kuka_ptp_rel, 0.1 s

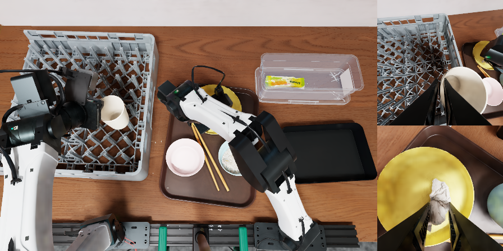R joints 44 133 102 -68 30 106, 361 -35 36, 23 -45 -86, -88 -48 1, 33. L joints 14 72 61 -45 22 21, 327 272 215, 60 -21 -77, -24 -97 7, 10. Camera 63 34 791, 34 1 -94, 0 -100 -1

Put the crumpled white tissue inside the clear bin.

R: PTP_REL {A1 -1.05, A2 -1.24, A3 1.80, A4 -2.41, A5 0.21, A6 -1.07}
R: GRIP(29.1)
L: GRIP(0.0)
